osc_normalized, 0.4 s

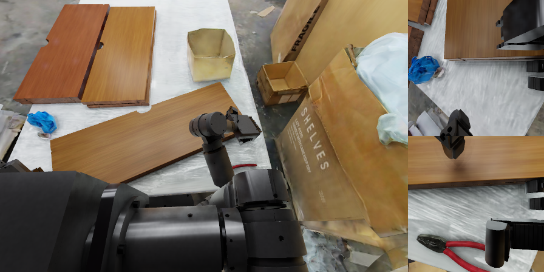R 376 -465 64, 6 34 -94, 23 91 34, 123, tips -61 -29 152, -100 -166 147, -80 -192 142, -6 -90 64. L 201 349 89, 56 51 -66, -27 -64 -72, 120, tips -61 50 146, -93 189 127, -66 206 125, -11 105 33. Camera 27 -297 758, 44 -4 -90, -4 -100 2

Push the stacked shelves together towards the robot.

[0.095, -0.117, 0.009, 0.000, 0.003, 0.019, -1.00, 0.000, 0.000, 0.000, 0.004, 0.006, 0.001, 0.000, 0.000, 0.000, 0.000, 0.000, 0.000, 0.001, -0.134, 0.008, 0.001, -0.008, 0.020, -0.92, 0.000, 0.000, 0.000, 0.000, 0.000, 0.000, -0.005, 0.008, -0.003, 0.000, 0.000, 0.000]
